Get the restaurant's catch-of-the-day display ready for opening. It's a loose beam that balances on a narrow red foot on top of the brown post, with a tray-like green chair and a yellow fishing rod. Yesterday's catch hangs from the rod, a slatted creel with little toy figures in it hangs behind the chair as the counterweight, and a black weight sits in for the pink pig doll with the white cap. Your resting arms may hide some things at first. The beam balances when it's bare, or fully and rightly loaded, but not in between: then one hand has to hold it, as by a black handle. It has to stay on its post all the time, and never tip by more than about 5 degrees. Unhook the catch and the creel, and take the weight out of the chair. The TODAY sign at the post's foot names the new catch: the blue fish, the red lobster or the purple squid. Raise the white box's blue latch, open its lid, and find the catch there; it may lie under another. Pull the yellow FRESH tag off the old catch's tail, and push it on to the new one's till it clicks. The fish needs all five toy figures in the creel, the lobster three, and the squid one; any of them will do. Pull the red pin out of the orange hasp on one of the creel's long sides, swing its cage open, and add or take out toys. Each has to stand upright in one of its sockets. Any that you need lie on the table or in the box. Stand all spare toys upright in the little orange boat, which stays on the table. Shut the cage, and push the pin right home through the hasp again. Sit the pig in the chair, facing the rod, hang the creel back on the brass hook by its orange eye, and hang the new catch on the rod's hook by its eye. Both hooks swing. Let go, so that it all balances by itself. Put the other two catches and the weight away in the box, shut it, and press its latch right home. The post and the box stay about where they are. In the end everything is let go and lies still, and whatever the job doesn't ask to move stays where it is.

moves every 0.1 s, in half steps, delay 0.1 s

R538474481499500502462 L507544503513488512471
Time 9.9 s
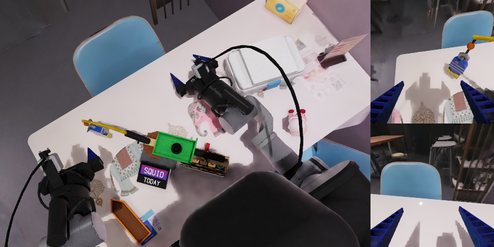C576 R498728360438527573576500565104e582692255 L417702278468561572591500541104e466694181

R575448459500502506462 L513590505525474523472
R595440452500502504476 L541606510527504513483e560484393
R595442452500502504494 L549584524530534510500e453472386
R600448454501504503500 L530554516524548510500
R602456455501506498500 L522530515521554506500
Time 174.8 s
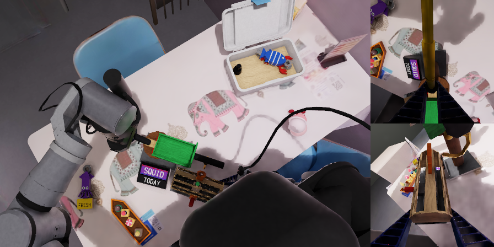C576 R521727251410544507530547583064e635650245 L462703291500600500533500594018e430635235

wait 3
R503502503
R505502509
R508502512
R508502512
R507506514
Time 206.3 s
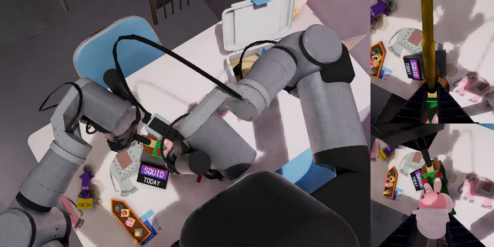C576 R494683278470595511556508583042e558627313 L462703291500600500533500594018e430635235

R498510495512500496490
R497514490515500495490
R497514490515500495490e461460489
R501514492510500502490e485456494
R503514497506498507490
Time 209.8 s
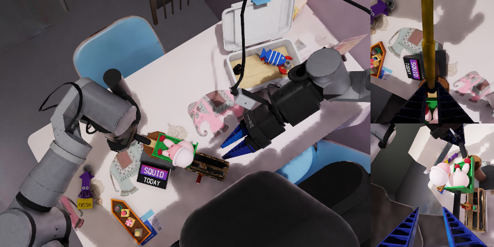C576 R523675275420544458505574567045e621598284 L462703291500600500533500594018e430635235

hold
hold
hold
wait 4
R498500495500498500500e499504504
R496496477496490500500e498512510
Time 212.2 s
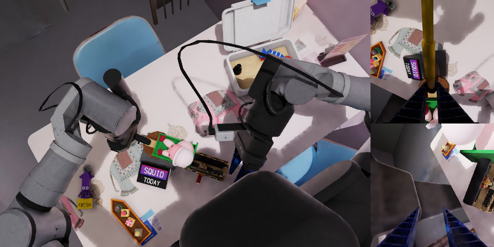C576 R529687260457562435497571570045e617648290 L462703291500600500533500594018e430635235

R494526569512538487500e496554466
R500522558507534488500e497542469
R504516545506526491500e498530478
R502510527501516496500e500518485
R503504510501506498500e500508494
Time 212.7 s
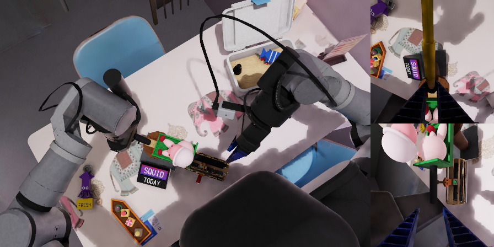C576 R528693274448572454524564573045e616660284 L462703291500600500533500594018e430635235

R501504503
hold
hold
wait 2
R490514492
R481530482
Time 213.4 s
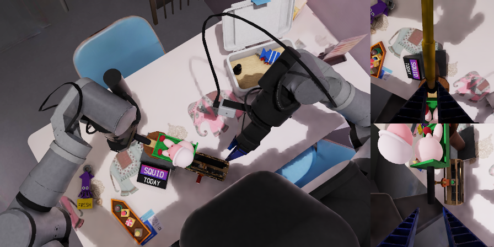C576 R528694275448573455526563573045e616661283 L462703291500600500533500594018e430635235

R475534475
R475532477e493510497
R475532477e492510499
R477536478
R484520485497500501462
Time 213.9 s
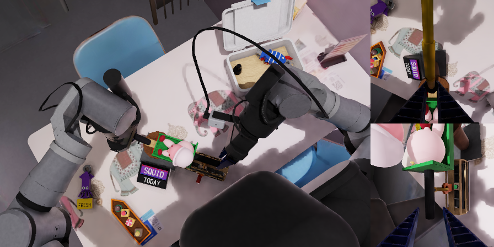C576 R522702270448573456526563573045e614665282 L462703291500600500533500594018e430635235

R494504493497500501462
R498500499500500500476
R499500502500500500490
R499500502500500500490
R499500502500500500490
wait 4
L500500500500500500524
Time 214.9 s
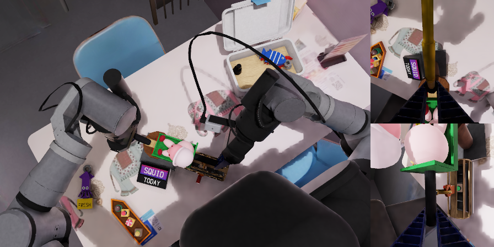C576 R521704268448572455525564573019e613666281 L462703291500600500533500594018e430635235

L498500499500500500524
L498500499500500500517
hold
hold
hold
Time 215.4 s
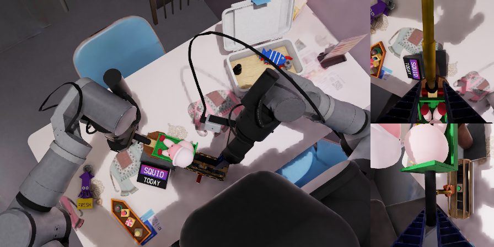C576 R521704269448572455525564573019e613666282 L462703291500600500533500594040e430634235

hold
L500478500
L500454500
L501440503
L501442503e499448502
L484456464505524487508e454460454
L465472426512546477508
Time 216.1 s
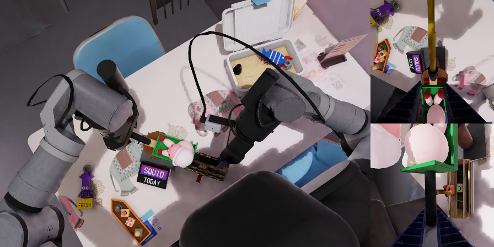C576 R521704269448572455525564573019e613666282 L462692290503600500537499593042e428629233

L444520419511550478500
L437556432512552486500
L432578445511546494500
L431582457513542501500
L431586464517540507500
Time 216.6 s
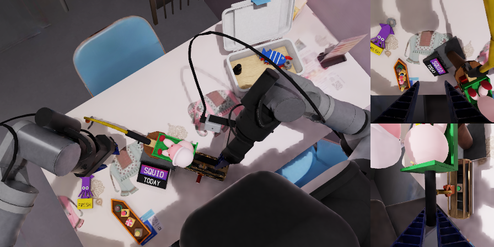C576 R521704269448572455525564573019e613666282 L446702274517598507574483565048e413632210

L428590465517538511500
L430590465517540517500
L429590467517542522500
L434590467511542522500
L432592464504542521500
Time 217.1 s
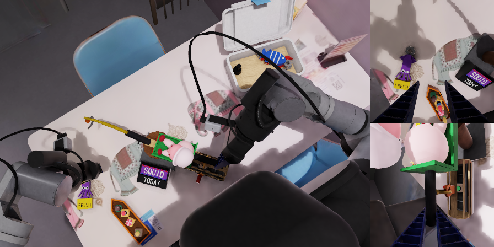C576 R521704269448572455525564573019e613666282 L427724266507598519595488528048e410639195

L431594468500540517500e507542481
L431596468495540513500e511548494
L462556483495520507500
L486516492
hold
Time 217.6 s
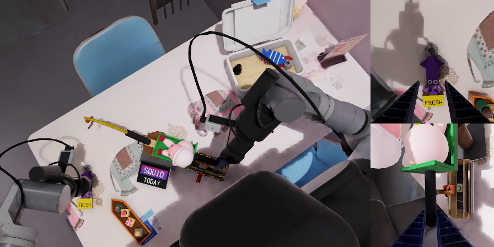C576 R521704269448572455526564573019e613666282 L413744260500599517600500499048e412647192

hold
hold
L500518504
L499536508500498500500
L501546507
L500548504500498500500
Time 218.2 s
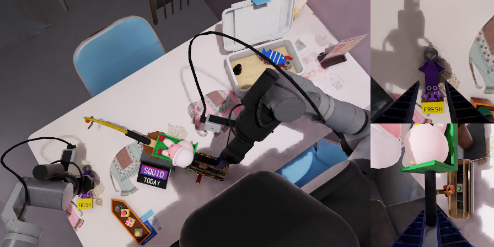C576 R521704269448572455526564573019e613666282 L413748262500598517600500499048e413649193

L500530500501498498464
L500510496500498500464
L499500497500498500477
L501500498500500500487
L499500497500500500487
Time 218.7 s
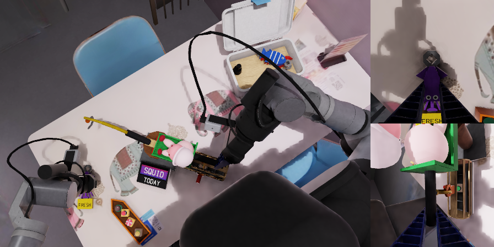C576 R521704269448572455526564573019e613666282 L413753262500598518600500500026e414652195

L498500499500500500487
hold
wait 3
L500480500
L500460500
L499448504
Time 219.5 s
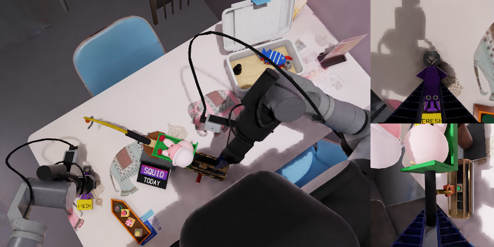C576 R521704269448572455526564573019e613666282 L413750261501599517600499501026e413650193

L500448504
L513450505527502507490
L527450509555504513490
L542450504562508507490
L542444514564510502490
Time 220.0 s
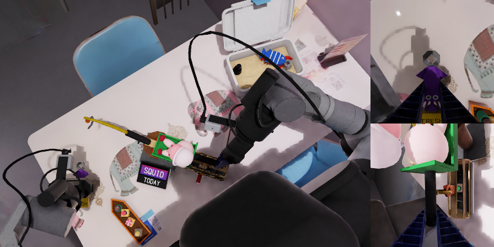C576 R521704269448572455526564573019e613666282 L414737264494590543600506501026e411643179

L522438530565512500490
L517440537561516499490
L509440553557522497490
L507442568556526494490
L519446583548534483490
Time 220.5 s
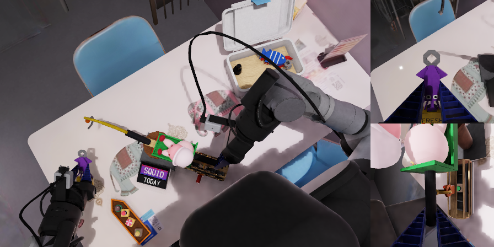C576 R521704269448572455526564573019e613666282 L421720276507551586599508488026e415644162

L535456590535540471490
L516476556519524486490
L501498518504506500490
L498506499
hold
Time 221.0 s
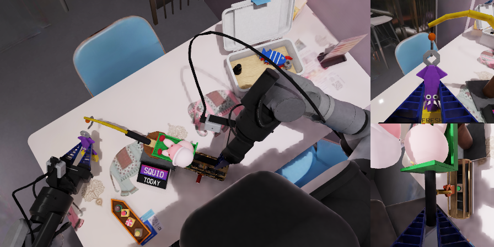C576 R521704269448572455526564573019e613666282 L425712290530529591595500469026e414649174

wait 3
L501502507498504499490
L504504512496506499490
L504504517
L506506517
L505510519
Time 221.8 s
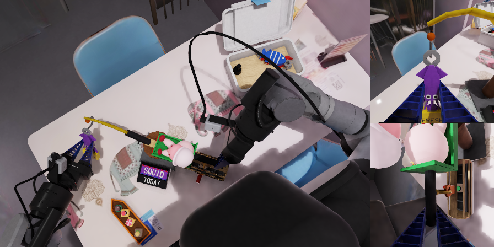C576 R521704269448572455526564573019e613666282 L426713292532530590594499466026e413649177

L505510519503500499490
L505510519505500498490
L504512521505500498490
L504512521518500492490
L506508524533500487490
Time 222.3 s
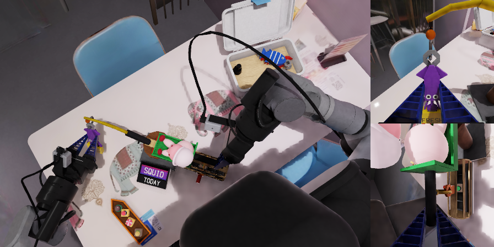C576 R521704269448572455526564573019e613666282 L429716298534525591594499466026e416656182

L503514520538496485490
L498512521540496486490
L495514513526496489490
L490516509510496496490
L491506505
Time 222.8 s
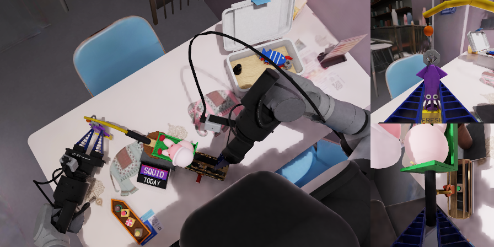C576 R521704269448572455526564573019e613666282 L431718302534494594594498465026e428674193

L495502502
hold
hold
hold
hold
L500498500500500500524
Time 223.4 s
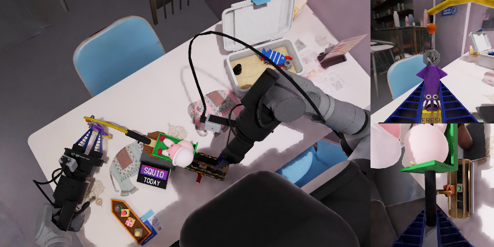C576 R521704269448572455526564573019e613666282 L430719303534493594594498466026e430675196

L500498500500500500524
L500500500500500500517
hold
hold
hold
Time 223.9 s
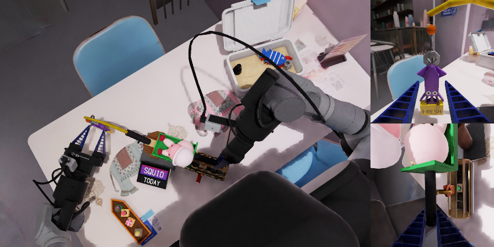C576 R521704269448572455526564573019e613666282 L430719303534493594594498466048e430675196

hold
hold
hold
hold
hold
